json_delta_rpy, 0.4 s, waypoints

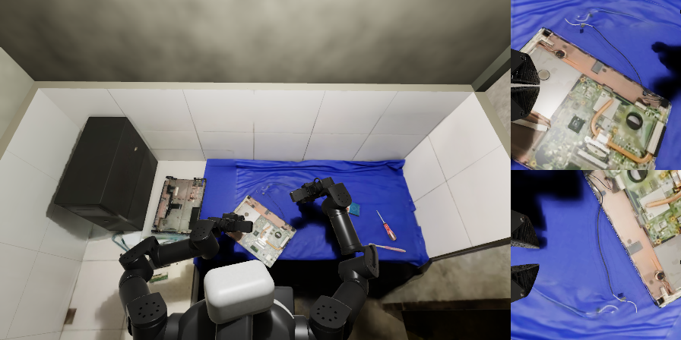R 563 -258 134, 17 27 -95, 90 36 26, 17. L 435 22 134, 32 -38 -87, -93 6 -37, 0. Camera 80 -48 1343, 47 1 -88, 2 -100 0

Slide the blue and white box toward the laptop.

{"right": {"position": {"x": -0.7, "y": -6.5, "z": 2.6}, "rotation": {"roll": -0.1, "pitch": 0.0, "yaw": -0.5}}, "left": {"position": {"x": 3.6, "y": 1.8, "z": 2.0}, "rotation": {"roll": 0.1, "pitch": 0.0, "yaw": -1.1}}}
